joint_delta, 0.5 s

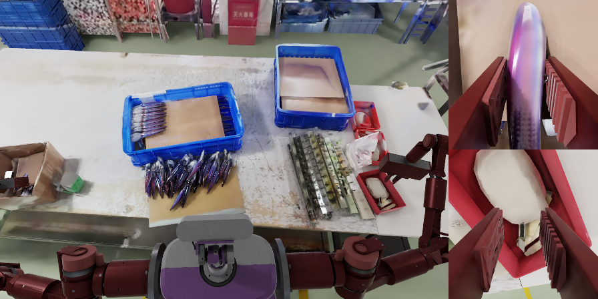R joints 154 -16 -122 -68 69 117 4, 412 -769 122, 0 -1 -100, -33 -94 1, 24. L joints 47 19 -57 -54 -82 61 22, 497 942 85, 52 6 -85, 9 -100 -2, 22. Camera -144 -26 1221, 57 0 -82, -3 -100 -2

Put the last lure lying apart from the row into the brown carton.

R500500500500500500500499 L505501496503495496504521
